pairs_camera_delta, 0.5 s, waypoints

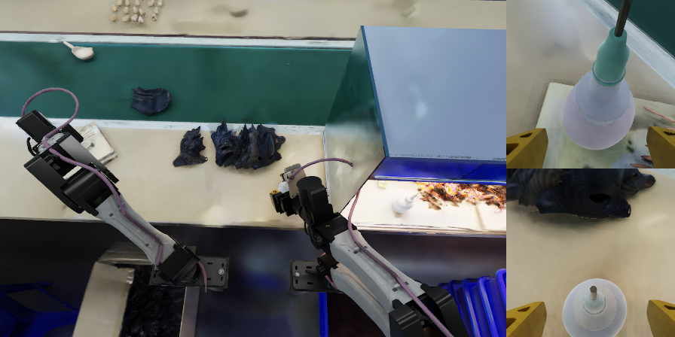R 100 59 822, -31 -35 88, 92 -36 18, 67. L -618 -82 895, -55 -12 82, 65 -69 33, 67. Camera 810, 0 -44 -90

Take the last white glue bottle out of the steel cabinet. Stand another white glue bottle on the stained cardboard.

R: position x=+18 y=+56 z=-101 rotation rx=-7.5 ry=-4.2 rz=+3.0 grip=+1 | L: position x=+132 y=+19 z=-71 rotation rx=-0.9 ry=+6.6 rz=+14.6 grip=+1
